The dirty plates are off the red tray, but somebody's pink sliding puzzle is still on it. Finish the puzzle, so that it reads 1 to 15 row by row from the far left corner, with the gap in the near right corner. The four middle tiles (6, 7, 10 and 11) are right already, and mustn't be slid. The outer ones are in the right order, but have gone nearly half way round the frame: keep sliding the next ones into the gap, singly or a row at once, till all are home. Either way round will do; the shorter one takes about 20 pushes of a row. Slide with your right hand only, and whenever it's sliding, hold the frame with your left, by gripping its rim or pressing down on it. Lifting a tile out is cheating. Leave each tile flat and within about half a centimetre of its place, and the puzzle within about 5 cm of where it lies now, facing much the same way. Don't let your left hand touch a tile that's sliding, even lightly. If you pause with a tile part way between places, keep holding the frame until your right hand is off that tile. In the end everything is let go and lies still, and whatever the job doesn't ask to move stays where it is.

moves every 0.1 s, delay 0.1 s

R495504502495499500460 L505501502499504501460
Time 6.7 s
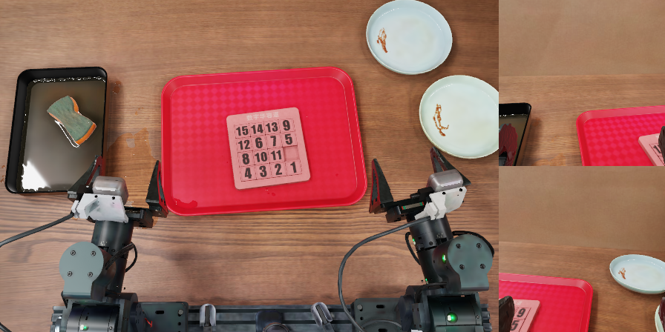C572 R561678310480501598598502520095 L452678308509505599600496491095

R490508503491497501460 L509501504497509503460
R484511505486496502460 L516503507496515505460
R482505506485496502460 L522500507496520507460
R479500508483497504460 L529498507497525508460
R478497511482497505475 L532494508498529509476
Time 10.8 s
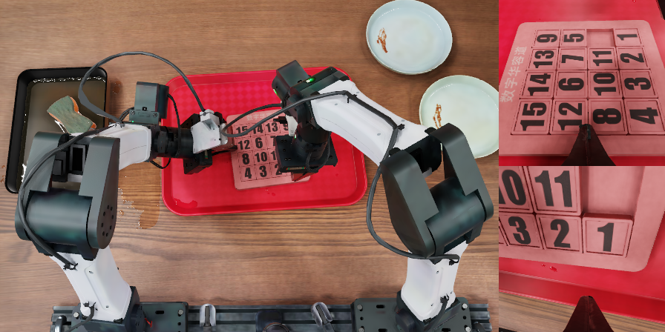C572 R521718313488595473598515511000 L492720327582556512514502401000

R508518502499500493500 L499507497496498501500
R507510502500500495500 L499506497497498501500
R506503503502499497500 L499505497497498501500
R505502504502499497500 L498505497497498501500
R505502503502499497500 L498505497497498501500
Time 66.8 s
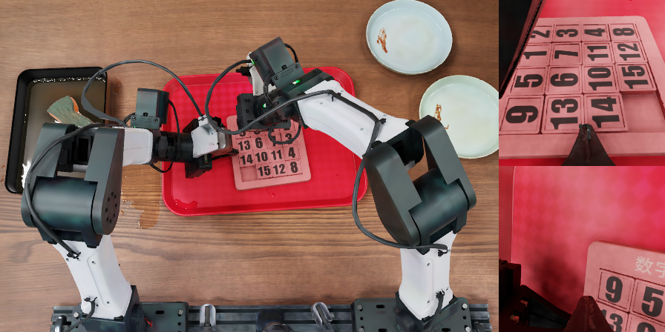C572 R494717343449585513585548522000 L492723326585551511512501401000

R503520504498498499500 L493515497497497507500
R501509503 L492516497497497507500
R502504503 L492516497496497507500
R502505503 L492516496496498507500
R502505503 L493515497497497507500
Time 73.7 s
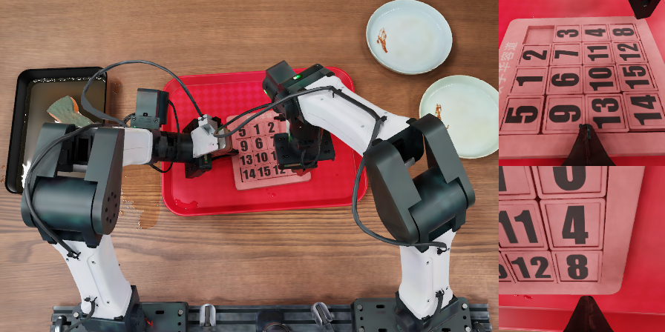C572 R523721316501597475599502512000 L492723326585551511512501401000

R499505491496500505500 L492516497496497507500
R501505492496499504500 L492516497497497507500
R501505492496499503500 L493516497497498507500
R502505493497499503500 L492516497497497507500
R502505493497500503500 L493515497497497507500
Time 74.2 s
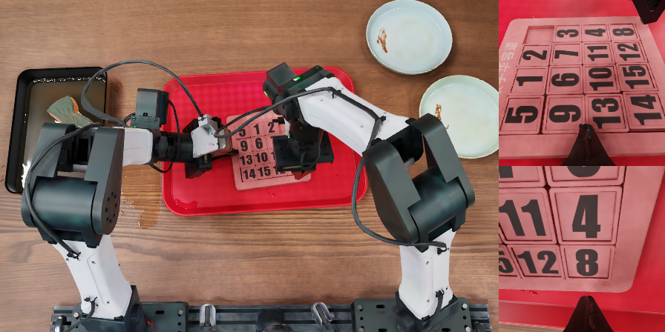C572 R522722315499596473599505512000 L492723326585551511512501401000

R501503495498500503500 L493516497496497507500
R500501497 L492516496496497507500
L492516497497497507500
L493516497497498507500
R501498501 L492516497497497507500
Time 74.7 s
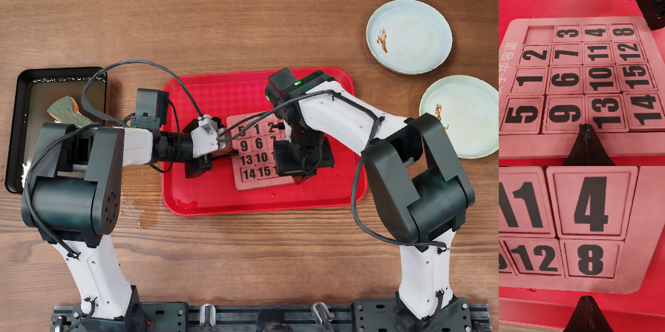C572 R522723313496595470599508512000 L492723326585551511512501401000

R501498501 L493515497497497507500
R500498501 L493516497496497507500
R500498501 L492516496496497507500
R500498501 L492516497497497507500
R500498501 L493516497497498507500
R500498501 L493516497497498507500
R501505500499500499500 L492516497497497507500
R501513498497500498500 L493516497497497507500
R501514501498500497500 L493516497496497507500
R502514503499500497500 L492516496496497507500
R501509512505499498500 L492516497497497507500
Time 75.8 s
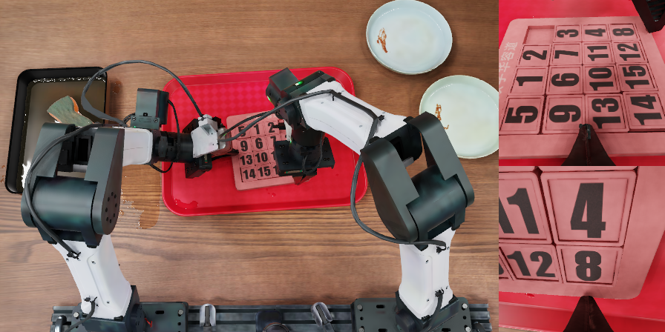C572 R522724313496595470599508512000 L492723326585551511512501401000

R499503520510499498500 L493516497497498507500
R498503526513499498500 L493516497496498507500
R499503530515499498500 L492516497497497507500
R501503527514500497500 L493515497497497507500
R502503527513500496500 L492516497496497507500
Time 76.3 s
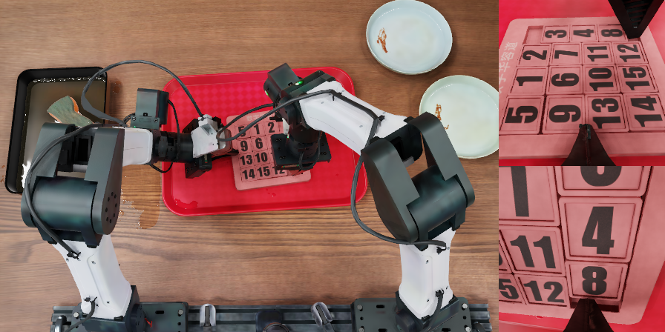C572 R520725319493598481599509514000 L492723326585551511512501401000

R504496506504500497500 L492516497496497507500
R503489491496500499500 L493516497497497507500
R504478491498501500500 L493515497497498507500
R502468496502501501500 L492516497496497507500
R473468498509501518500 L493516497497497507500
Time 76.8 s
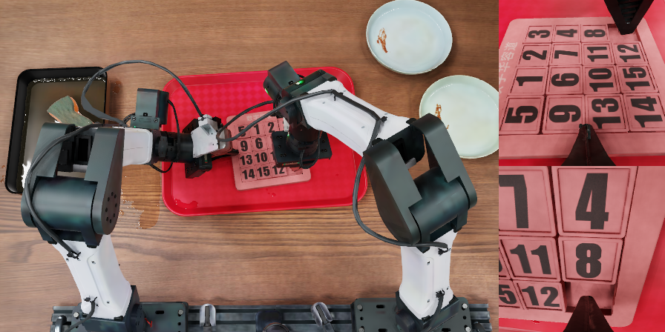C572 R521723320495599484599507514000 L492723326585551511512501401000

R447473494512500533500 L493515497497497507500
R423491484511499546500 L493516497496497507500
R408506471507497553500 L492516496496497507500
R437519466496497535500 L492516497497497507500
R473526465485498514500 L492516497497497507500
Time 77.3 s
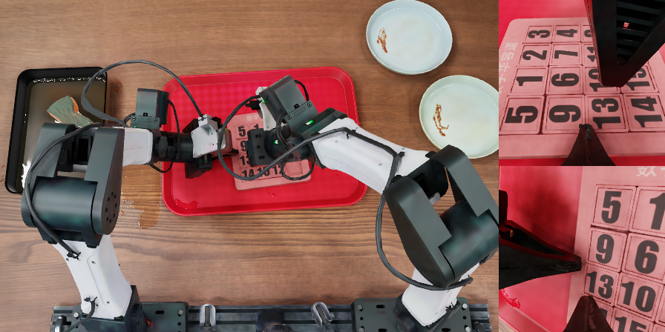C572 R497717323445583511582551525000 L492723326585551511512501401000

R491521481486500503500 L493516497496497507500
R494515490491501501500 L492516496496498507500
R496510492494500501500 L493516497497498507500
R496509493495500500500 L493516497497497507500
R497510493495500499500 L493515497497497507500
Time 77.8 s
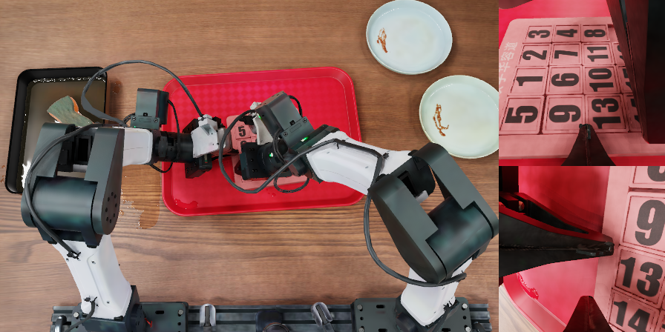C572 R493721318438579503577560520000 L492723326585551511512501401000

R497510493496500499500 L492516497496497507500
R497508494497500499500 L492516496496497507500
R497504496 L493516497497498507500
R499502498 L493516497497497507500
L492516497497497507500
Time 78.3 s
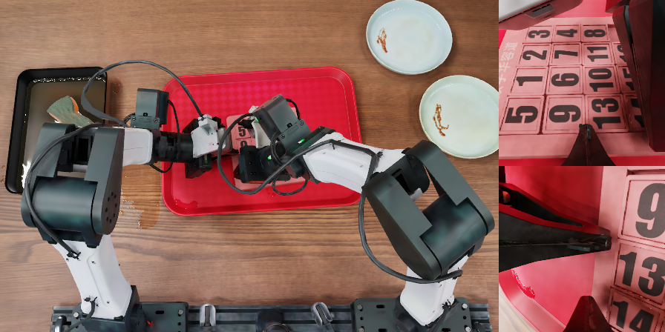C572 R493723316439579501578560518000 L492723326585551511512501401000

L492516497496497507500
L492516496496497507500
L493516497497497507500
R501510498498500499500 L493516497497497507500
R502520497496500497500 L492516496496497507500
R506519497498500495500 L492516496496497507500
R510515499500500493500 L493516497496497507500
R524511504505502484500 L493516497497497507500
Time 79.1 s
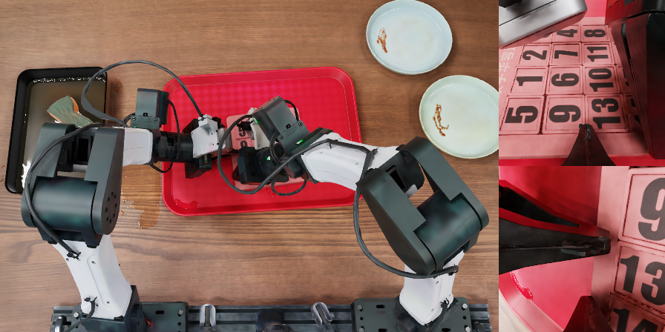C572 R492724316438578499577561517000 L492723326585551511512501401000

R537508509511504475500 L492516497497497507500
R547507511514505470500 L492516496496497507500
R552506514515506468500 L492516496496497507500
R525494508509502486500 L492516497497497507500
R500486502503499503500 L493516497497497507500
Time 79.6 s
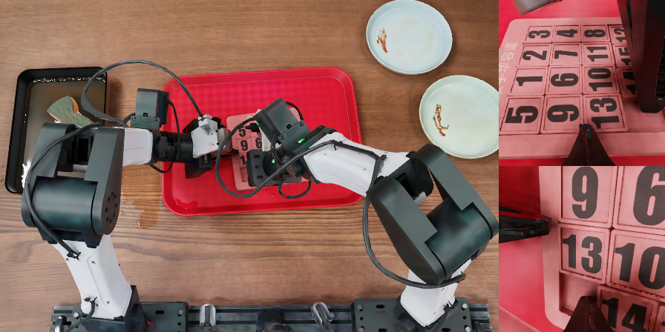C572 R501726316456590506589543518000 L492723326585551511512500401000

R496476501503498506500 L492516497497497507500
R499466502506499506500 L492516496496497507500
R495463531507499505500 L492516496496497507500
R491466558506499505500 L492516497497497507500
R484483588507499506500 L492516497497497507500
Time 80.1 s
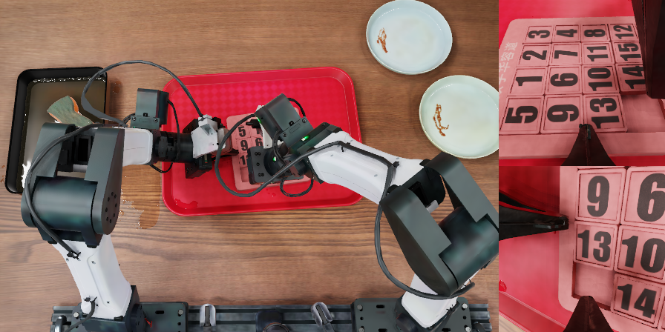C572 R500720319454588507587544520000 L492723326585551511512501401000

R484502601506498506500 L492516497496497507500
R492516566503497503500 L492516497496497507500
R497518533501497501500 L492516497497497507500
R500505512502497501500 L492515497497497507500
R498497510503498501500 L492516497497497507500
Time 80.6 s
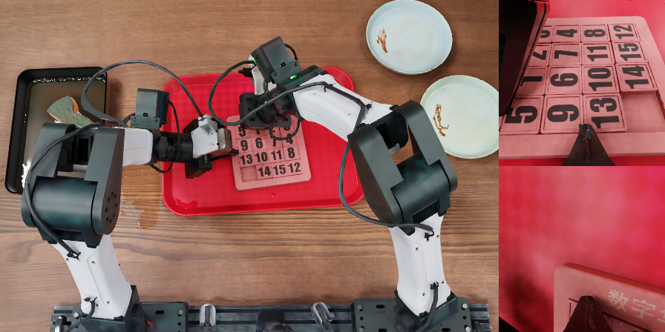C572 R495724345450586509586548520000 L492723326585551511512501401000

R501498508 L493516497497497507500
R501497509 L492516497496497507500
R501497509 L492516496496497507500
R501498508 L492516497497497507500
R501497507 L492516497497497507500
R501497505 L492516497496497507500
